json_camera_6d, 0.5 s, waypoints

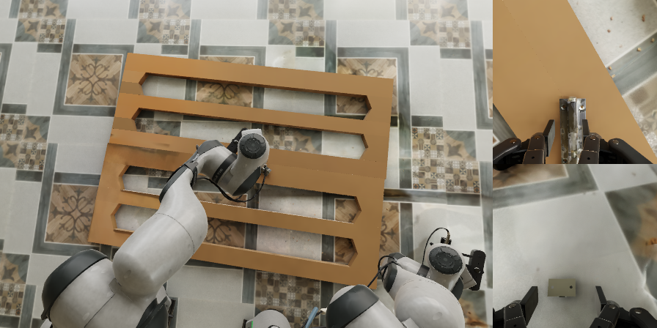R 721 349 898, 59 28 76, -31 94 -11, 68. L 36 0 957, 5 13 99, 63 -77 6, 35. Camera 1003, -6 -12 -99
{"right": {"position": [0.721, 0.349, 0.898], "rotation": [0.748, 0.168, -0.642, -0.310, 0.944, -0.114], "gripper": 0.068}, "left": {"position": [0.036, 0.000, 0.957], "rotation": [-0.774, -0.621, 0.120, 0.631, -0.773, 0.065], "gripper": 0.035}}

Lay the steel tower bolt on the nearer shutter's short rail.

{"right": {"position": [0.727, 0.346, 0.904], "rotation": [0.743, 0.176, -0.646, -0.308, 0.947, -0.096], "gripper": 0.068}, "left": {"position": [0.040, -0.002, 0.963], "rotation": [-0.777, -0.617, 0.120, 0.626, -0.778, 0.055], "gripper": 0.000}}
